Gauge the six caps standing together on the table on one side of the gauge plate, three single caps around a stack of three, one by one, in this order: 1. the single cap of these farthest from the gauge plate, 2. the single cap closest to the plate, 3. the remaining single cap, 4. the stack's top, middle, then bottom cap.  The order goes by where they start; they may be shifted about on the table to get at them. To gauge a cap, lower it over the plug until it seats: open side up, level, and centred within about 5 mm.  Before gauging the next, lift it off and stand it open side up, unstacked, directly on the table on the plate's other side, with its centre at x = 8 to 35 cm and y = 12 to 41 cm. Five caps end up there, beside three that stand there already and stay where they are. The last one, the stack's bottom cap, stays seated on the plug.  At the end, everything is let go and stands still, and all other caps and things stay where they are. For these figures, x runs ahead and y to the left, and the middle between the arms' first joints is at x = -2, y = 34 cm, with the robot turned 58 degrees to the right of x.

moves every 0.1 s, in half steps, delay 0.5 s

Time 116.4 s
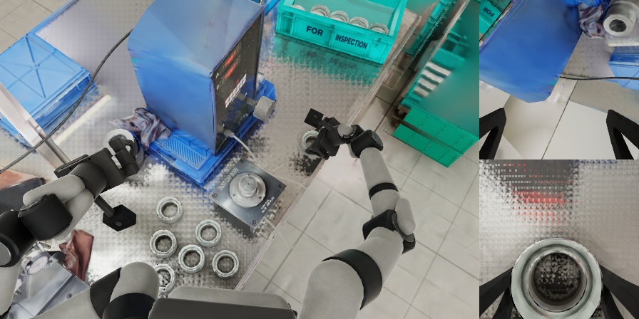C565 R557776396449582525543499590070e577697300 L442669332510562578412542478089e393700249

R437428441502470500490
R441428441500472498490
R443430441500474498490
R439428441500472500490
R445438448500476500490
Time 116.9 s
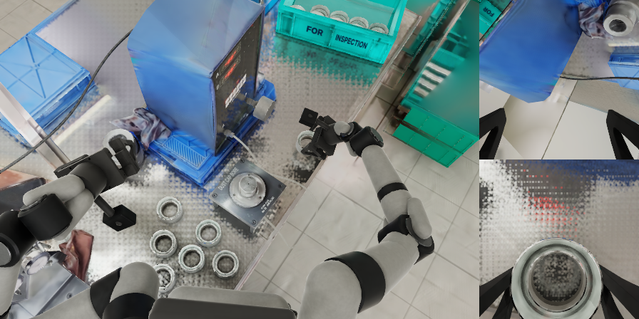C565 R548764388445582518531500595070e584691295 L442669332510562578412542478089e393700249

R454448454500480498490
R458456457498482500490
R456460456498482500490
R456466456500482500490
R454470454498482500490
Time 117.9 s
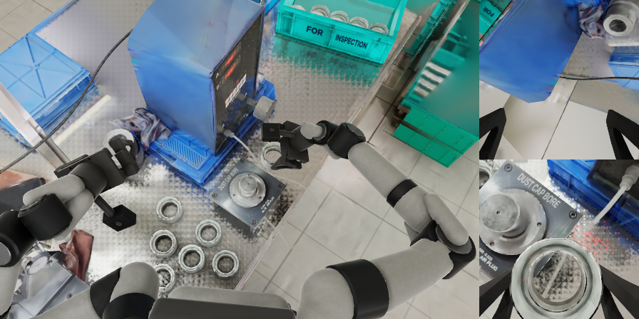C565 R521739364443582496492499600070e590676288 L442669332510562578412542478089e393700249

R465500465500490500490
R481500484
R487502487500496500490
R485506487
R481508484500494500490
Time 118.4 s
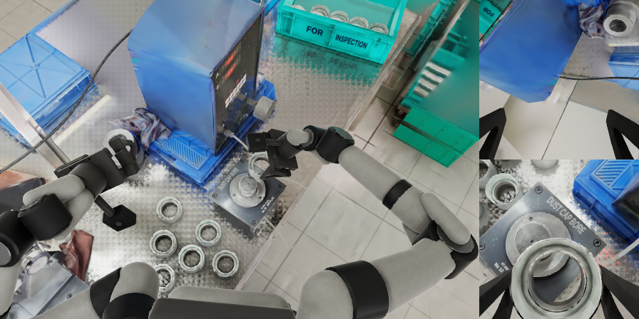C565 R513738356443582490483500599070e590674288 L442669332510562578412542478089e393700249

R483506483
R485506487
R485506487
R487508487500496500490
R487506487
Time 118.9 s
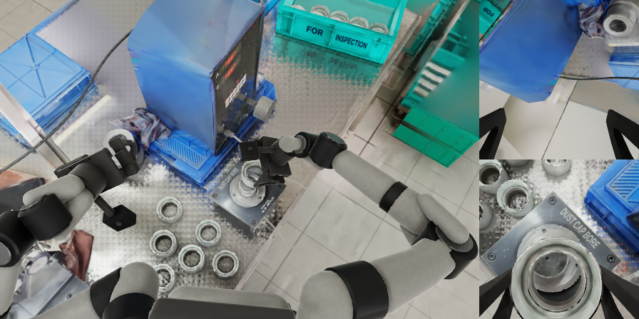C565 R509739351444582487479500598070e590674288 L442669332510562578412542478089e393700249

R491504491
R493500493
R496500496
R496500496
R496500496
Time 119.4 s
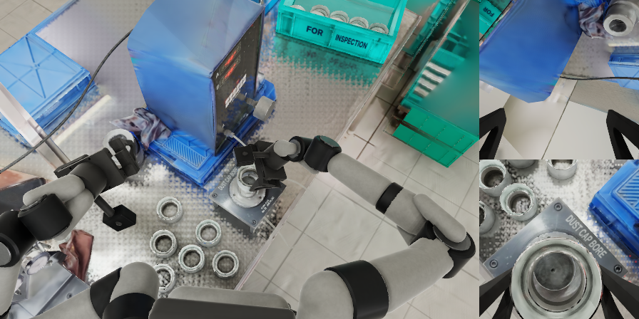C565 R507740350444582487477500597070e590675288 L442669332510562578412542478089e393700249

R496500496
R496500496
hold
hold
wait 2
R502508500
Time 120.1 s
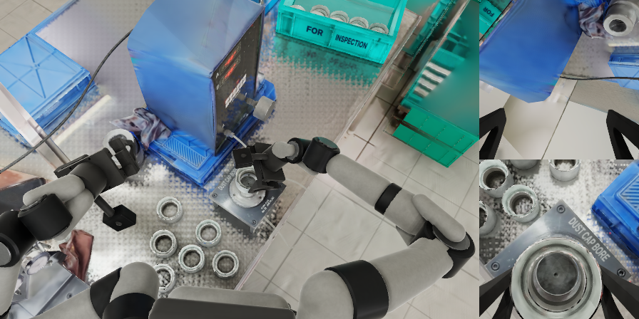C565 R506740349444582486476500597070e590675288 L442669332510562578412542478089e393700249

R504518500
R504526500
R500526500
R502530500
R500530500
R502532500
R500526500
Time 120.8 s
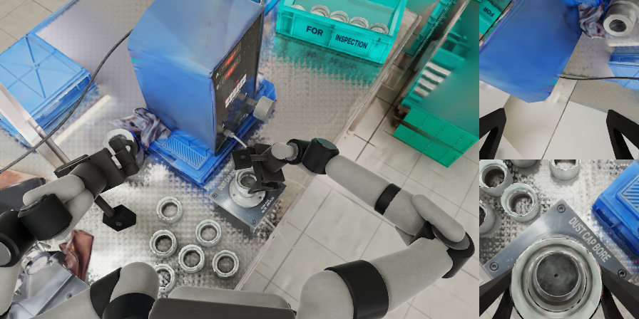C565 R506742349444582487476499597070e589675289 L442669332510562578412542478089e393700249

R500524500
R500514500
R500514500
R502514500
R502518500
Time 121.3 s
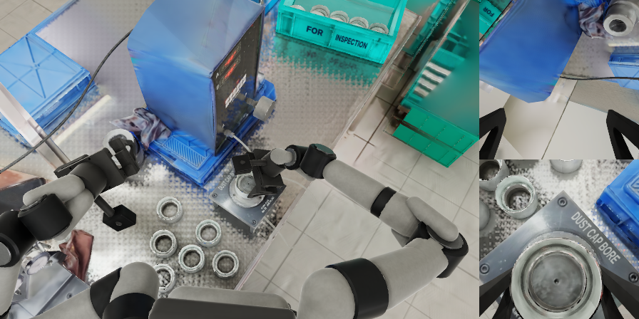C565 R506749348444582486476500597070e589679289 L442669332510562578412542478089e393700249

R502520500
R500516500
R500510498
R502506498
R502506498
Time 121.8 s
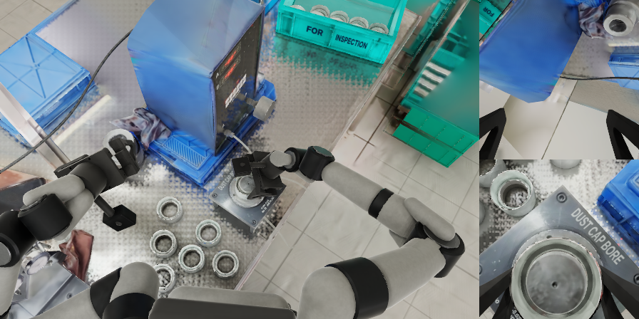C565 R506751348444582486476500597070e588681290 L442669332510562578412542478089e393700249

R502506498
R502504500
R502504500
R502504498
R502504498
R502504498
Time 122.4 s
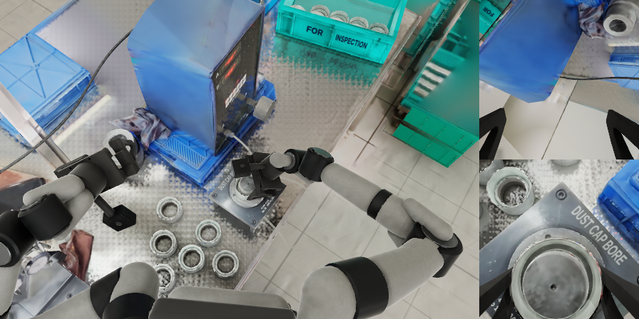C565 R505753349444582487476499597070e588682290 L442669332510562578412542478089e393700249

R502504498
R502504498
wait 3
R502502500500500500521
R502500500500500498521
R502486500500500498519
R500464502
R504450506
R509440507
R525428514
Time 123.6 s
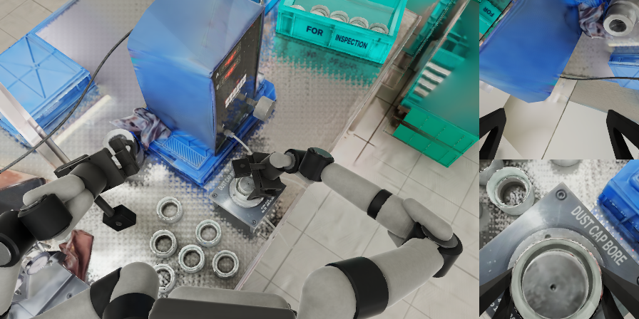C565 R506754348444582486476499597078e588681290 L442669332510562578412542478089e393700249

R538416517
R552404520
R556400519
R560400519
R558402519
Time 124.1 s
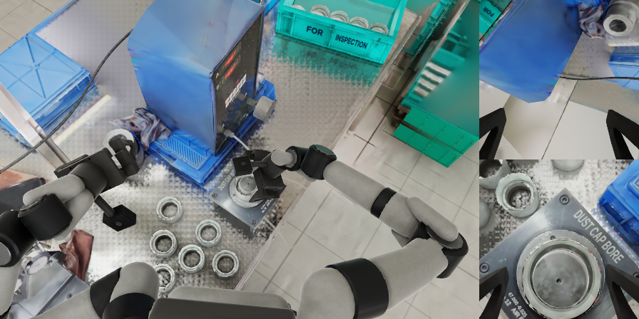C565 R507748348444582485475500597089e589678289 L442669332510562578412542478089e393700249

R535434513
R513468509
R498486498
R496490496
R494490497
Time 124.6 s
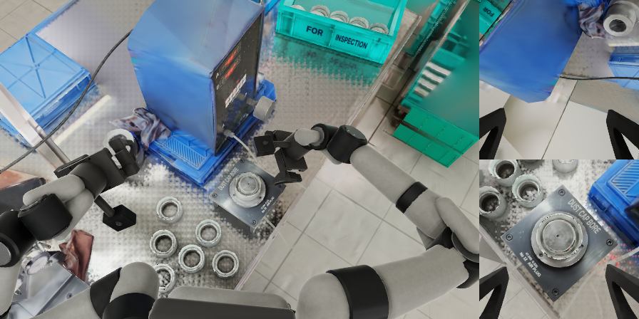C565 R519728351444582485476501597089e593667283 L442669332510562578412542478089e393700249

R494490497
R498490500
R500494500
R498496500
R498496502
